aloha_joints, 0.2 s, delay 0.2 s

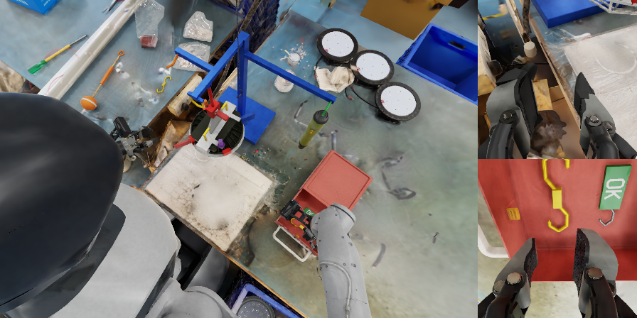R joints 33 -20 -51 -99 -35 -47 45, 360 -410 90, 0 -1 -100, 99 -11 0, 33. L joints 137 -69 -103 -124 71 -19 5, 298 274 135, 90 -33 -27, -34 -94 2, 30. Camera 190 -218 992, 25 18 -95, 58 -81 0
[2.383, -1.211, -1.797, -2.164, 1.232, -0.331, 0.089, 0.25, 0.571, -0.356, -0.898, -1.729, -0.609, -0.818, 0.781, 0.28]

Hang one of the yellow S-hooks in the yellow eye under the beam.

[2.153, -1.095, -1.901, -2.162, 0.992, -0.175, -0.485, 0.25, 0.571, -0.356, -0.898, -1.729, -0.609, -0.818, 0.781, 0.27]
